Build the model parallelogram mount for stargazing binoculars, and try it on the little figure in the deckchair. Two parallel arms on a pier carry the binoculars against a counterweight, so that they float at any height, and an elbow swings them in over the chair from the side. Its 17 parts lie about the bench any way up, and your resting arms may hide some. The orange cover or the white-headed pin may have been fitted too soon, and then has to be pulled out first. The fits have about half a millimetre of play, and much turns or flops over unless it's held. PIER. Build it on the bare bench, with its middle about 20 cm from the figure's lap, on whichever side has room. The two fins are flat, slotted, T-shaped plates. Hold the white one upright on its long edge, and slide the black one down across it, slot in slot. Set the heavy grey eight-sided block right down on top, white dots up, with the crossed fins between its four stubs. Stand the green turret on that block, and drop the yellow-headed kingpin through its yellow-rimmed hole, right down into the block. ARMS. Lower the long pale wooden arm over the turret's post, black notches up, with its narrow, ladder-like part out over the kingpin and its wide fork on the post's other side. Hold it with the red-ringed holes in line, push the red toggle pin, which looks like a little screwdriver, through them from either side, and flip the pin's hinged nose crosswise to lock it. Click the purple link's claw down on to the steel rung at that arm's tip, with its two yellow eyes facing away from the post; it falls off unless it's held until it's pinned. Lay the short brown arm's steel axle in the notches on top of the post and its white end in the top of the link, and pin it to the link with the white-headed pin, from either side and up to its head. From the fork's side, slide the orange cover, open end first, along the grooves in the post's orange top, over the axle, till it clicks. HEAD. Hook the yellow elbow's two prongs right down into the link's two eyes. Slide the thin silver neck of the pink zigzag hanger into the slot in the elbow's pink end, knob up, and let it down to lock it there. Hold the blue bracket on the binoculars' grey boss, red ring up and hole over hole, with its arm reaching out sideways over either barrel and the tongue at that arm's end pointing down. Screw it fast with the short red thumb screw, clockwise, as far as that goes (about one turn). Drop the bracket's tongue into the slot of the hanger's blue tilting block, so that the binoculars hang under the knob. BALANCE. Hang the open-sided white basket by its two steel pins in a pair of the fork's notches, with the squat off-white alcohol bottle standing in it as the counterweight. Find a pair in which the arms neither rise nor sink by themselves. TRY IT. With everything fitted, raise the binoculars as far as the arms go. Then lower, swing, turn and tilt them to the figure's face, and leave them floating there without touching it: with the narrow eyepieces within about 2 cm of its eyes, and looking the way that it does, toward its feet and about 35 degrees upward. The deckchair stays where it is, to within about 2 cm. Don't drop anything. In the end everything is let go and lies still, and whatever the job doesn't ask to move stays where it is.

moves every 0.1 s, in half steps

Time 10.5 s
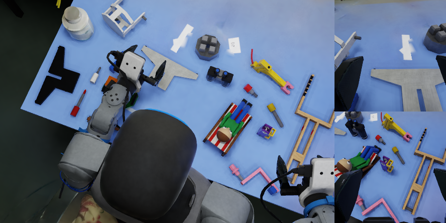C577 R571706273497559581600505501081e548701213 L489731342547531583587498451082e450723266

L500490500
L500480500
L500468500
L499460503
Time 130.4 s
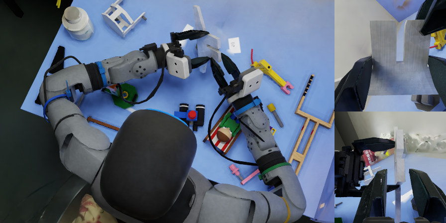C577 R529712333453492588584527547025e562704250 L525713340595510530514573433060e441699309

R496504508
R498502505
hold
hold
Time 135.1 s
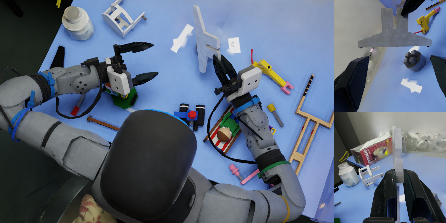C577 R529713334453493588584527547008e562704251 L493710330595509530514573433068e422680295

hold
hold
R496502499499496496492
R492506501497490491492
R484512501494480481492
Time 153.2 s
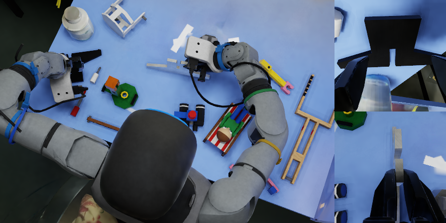C577 R511735336431570514520500598008e550688286 L432744337493595529401497486070e421671293

L513470489525500498500
L511482490529498498500
L507488489529498498500
L503492490523498500500
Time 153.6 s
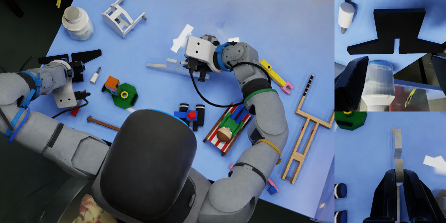C577 R511735336431570514520500598008e550688286 L433740335494590544401500485070e423663292

L499494490518500502500
L497498492509500501500
L496502493
L494504494
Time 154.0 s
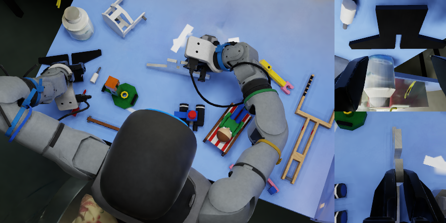C577 R511735336431570514520500598008e550688286 L434739335494586550401501485070e424662292

L494504494
L494504494
L496502495
L497502497
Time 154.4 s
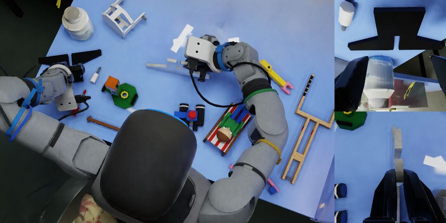C577 R511735336431570514520500598008e550688286 L433740335493587549401501485070e424662292

hold
hold
hold
L501510502498500501506
L500520506500500500506
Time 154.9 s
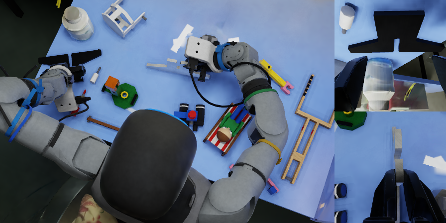C577 R511735336431570514520500598008e550688286 L434741334494587548401501485074e423663292

L498532513
L499538522
L497538522
L496534525
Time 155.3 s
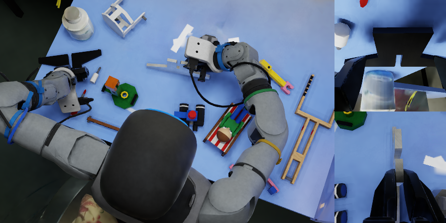C577 R511735336431570514520500598008e550688286 L434748335494588548401501485075e421672292

L495524523
L498522520
L498514518
L499510515
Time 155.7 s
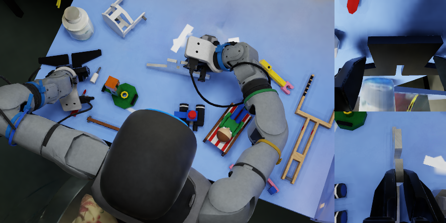C577 R511735336431570514520500598008e550688286 L433753338494587548401501486075e420678292

L499502511
L502500506
hold
hold
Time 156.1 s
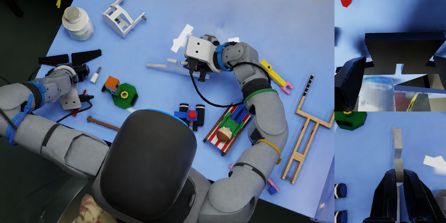C577 R511735336431570514520500598008e550688286 L433753339493587549401501486075e420678292

hold
L503500501499500498460
L503500501499500498460
L500500500500500500460
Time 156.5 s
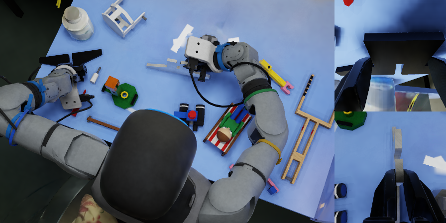C577 R511735336431570514520500598008e550688286 L433753339494587549401501486060e420678292

L500500500500500500460
L500500500500500500460
L500500500499498498460
hold
hold
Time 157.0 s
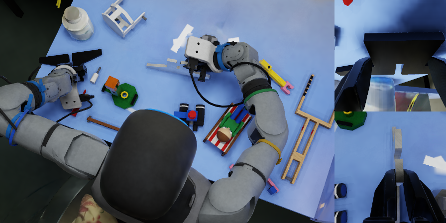C577 R511735336431570514520500598008e550688286 L433753339494587549401501486060e420678292

hold
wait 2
L500490500
L500480500
L501470502
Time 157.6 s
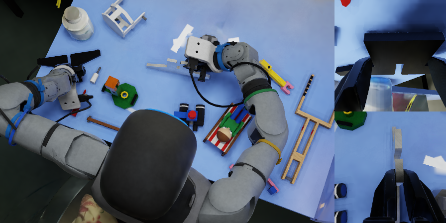C577 R511735336431570514520500598008e550688286 L432752338493588547401500485060e420676292

L503460508
L513450508501498496490
L523444507495494491490
L547430503485488482490
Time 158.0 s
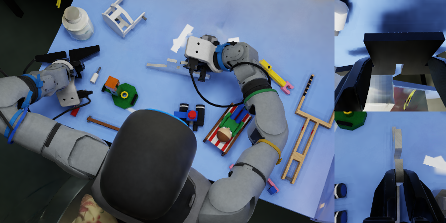C577 R511735336431570514520500598008e550688286 L434744338494589545402503482060e421669293

L562418502476482474490
L574410500470476468490
L579410496467474465490
L571412499470474468490
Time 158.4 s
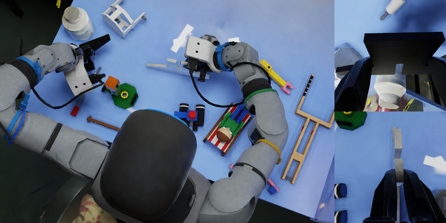C577 R511735336431570514520500598008e550688286 L446730338504596528407514466060e423664293

L568414502473476469490
L566422503473478471490
L563426506476478472490
L567428505473476469490
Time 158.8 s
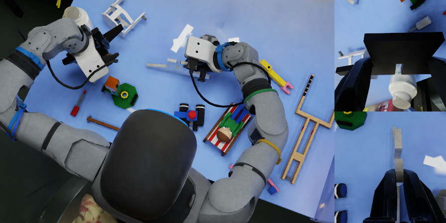C577 R511735336431570514520500598008e550688286 L457719337518598512415522451060e423672296

L571428503470472468490
L576440499465468465490
L575452497463466466490
L575472496459466467490
